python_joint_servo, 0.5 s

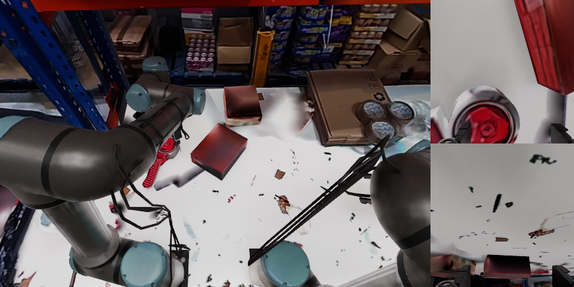R joints -150 -105 -110 -97 134 -143, 233 -484 139, 36 77 -53, -91 43 0, 87. L joints 75 -78 109 -106 -96 222, 470 165 100, -26 -4 -96, -79 -56 24, 87. Camera -103 -7 950, 54 0 -84, -2 -100 -1
right.servo_j([-2.624, -1.841, -1.914, -1.698, 2.338, -2.492])
right.gripper.move(0.087)
left.servo_j([1.315, -1.361, 1.896, -1.857, -1.682, 3.869])
left.gripper.move(0.087)

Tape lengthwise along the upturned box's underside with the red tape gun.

right.gripper.move(0.088)
left.servo_j([1.365, -1.687, 2.334, -2.264, -1.588, 3.309])
left.gripper.move(0.088)
